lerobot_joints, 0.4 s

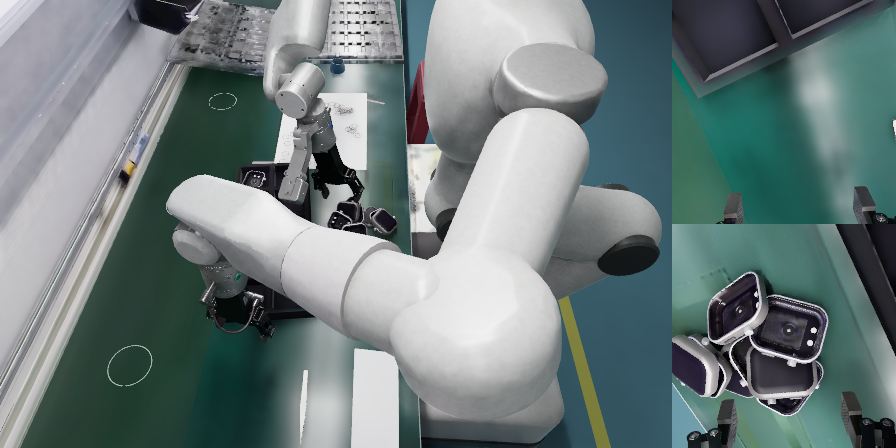R joints 102 9 -130 -100 119 52 -2, 244 -13 81, -27 2 -96, 91 -32 -26, 66. L joints -88 64 108 -100 -4 19 -69, 377 324 114, 0 -1 -100, -97 24 0, 71. Camera 199 689 818, 5 -64 -77, -100 -8 0
{"right_j1.pos": 101.5, "right_j2.pos": 8.7, "right_j3.pos": -130.1, "right_j4.pos": -99.5, "right_j5.pos": 119.4, "right_j6.pos": 52.3, "right_j7.pos": -1.8, "right_grip.pos": 94, "left_j1.pos": -88.2, "left_j2.pos": 63.7, "left_j3.pos": 107.7, "left_j4.pos": -99.6, "left_j5.pos": -3.6, "left_j6.pos": 18.9, "left_j7.pos": -69.1, "left_grip.pos": 100}

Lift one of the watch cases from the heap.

{"right_j1.pos": 95.6, "right_j2.pos": 5.9, "right_j3.pos": -131.2, "right_j4.pos": -95.6, "right_j5.pos": 117.9, "right_j6.pos": 52.4, "right_j7.pos": -2.5, "right_grip.pos": 94, "left_j1.pos": -88.2, "left_j2.pos": 63.7, "left_j3.pos": 107.8, "left_j4.pos": -99.6, "left_j5.pos": -3.7, "left_j6.pos": 18.9, "left_j7.pos": -69.1, "left_grip.pos": 100}
